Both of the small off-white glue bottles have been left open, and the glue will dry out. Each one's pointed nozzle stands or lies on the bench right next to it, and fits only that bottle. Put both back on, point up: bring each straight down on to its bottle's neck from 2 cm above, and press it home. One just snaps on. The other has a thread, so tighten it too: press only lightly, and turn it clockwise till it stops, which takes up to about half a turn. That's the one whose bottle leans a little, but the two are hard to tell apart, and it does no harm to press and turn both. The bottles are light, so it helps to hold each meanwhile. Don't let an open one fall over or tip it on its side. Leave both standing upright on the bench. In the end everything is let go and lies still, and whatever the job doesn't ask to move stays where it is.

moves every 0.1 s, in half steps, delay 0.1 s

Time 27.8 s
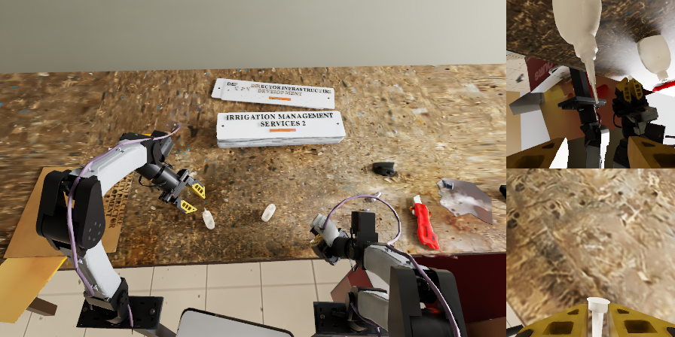C555 R547722339446574540564506576011 L465690352568569475556472578035

R442404527393552567490 L548484448612566525500
R429426514379558566490 L548504474618560524508
R427430514375562563490 L552506494626556522508
R426426522374566555490 L563510513632550517510
R428422530374568549490 L571512530637544511506
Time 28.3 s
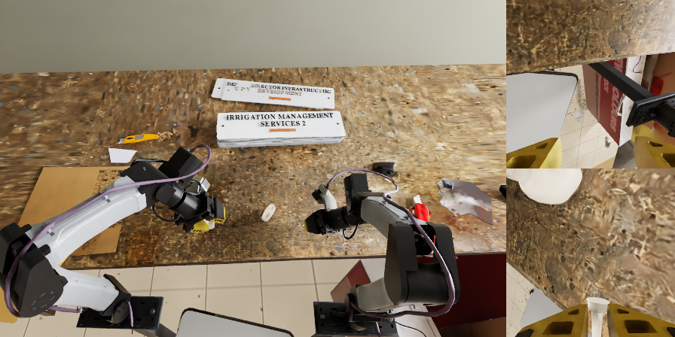C555 R539711346434574510574562526011 L478684333554584496584447511044

R426422532371568541490 L573528556639538507509
R427422534366568535490 L575536576643532500506
R425422536364566527490 L568534595638522493509
R423420538359566522490 L567522601633518487506
R421424543367560515490 L563506601621510482509
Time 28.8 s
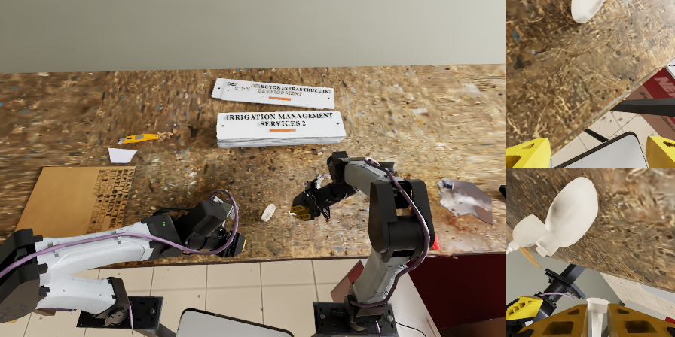C555 R528704354423562484559559445011 L488699332553577535580468449058

R419428543374554510490 L560494597612506477506
R436454531408540510490 L558484590602502471509
R455478520437530511490 L555480584596498470506
R475480510463520513490 L555480580588496469508
R483476511481514514490 L552478576584494467505
